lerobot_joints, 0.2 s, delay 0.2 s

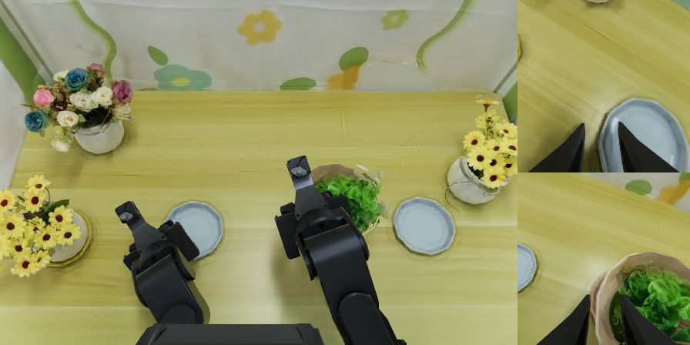R joints -2 6 28 -124 7 -7 81, 357 -82 132, 69 13 -71, 30 -94 13, 30. L joints -3 -6 -35 109 -4 68 -58, 344 160 35, 66 26 -71, 52 -83 18, 33. Camera 83 -13 757, 47 0 -88, 0 -100 0
{"right_j1.pos": -1.6, "right_j2.pos": 5.6, "right_j3.pos": 27.8, "right_j4.pos": -124.1, "right_j5.pos": 6.8, "right_j6.pos": -7.3, "right_j7.pos": 80.5, "right_grip.pos": 30, "left_j1.pos": -3.0, "left_j2.pos": -5.5, "left_j3.pos": -35.2, "left_j4.pos": 109.4, "left_j5.pos": -4.4, "left_j6.pos": 68.4, "left_j7.pos": -57.9, "left_grip.pos": 33}

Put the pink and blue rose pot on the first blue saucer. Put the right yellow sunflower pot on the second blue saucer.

{"right_j1.pos": -5.1, "right_j2.pos": 8.9, "right_j3.pos": 20.9, "right_j4.pos": -128.4, "right_j5.pos": 1.0, "right_j6.pos": -6.8, "right_j7.pos": 80.0, "right_grip.pos": 35, "left_j1.pos": 2.1, "left_j2.pos": -1.5, "left_j3.pos": -34.9, "left_j4.pos": 103.9, "left_j5.pos": -5.0, "left_j6.pos": 69.7, "left_j7.pos": -49.8, "left_grip.pos": 43}
